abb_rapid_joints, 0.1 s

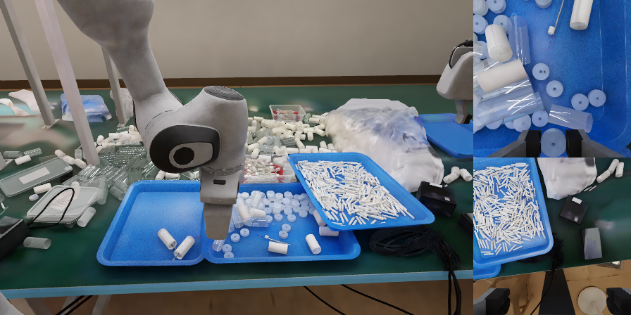R joints 1 -38 0 -159 0 120 46, 324 -391 302, -3 0 -100, 0 -100 0, 78. L joints -39 15 -7 -149 14 162 72, 286 88 66, 1 6 -100, -100 -6 -1, 20. Camera -168 14 498, 85 7 -52, 8 -100 0
T_ROB_R: MoveAbsJ [1.1,-37.9,0.4,-159.2,0.2,119.6,46.0], vmax, fine, tool0;
T_ROB_R: g_MoveTo 78.0;
T_ROB_L: MoveAbsJ [-39.4,15.4,-6.7,-149.3,14.3,162.1,72.4], vmax, fine, tool0;
T_ROB_L: g_MoveTo 20.0;

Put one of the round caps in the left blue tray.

T_ROB_L: MoveAbsJ [-35.7,13.9,-4.9,-153.2,9.2,164.9,68.5], vmax, fine, tool0;
T_ROB_L: g_MoveTo 17.9;
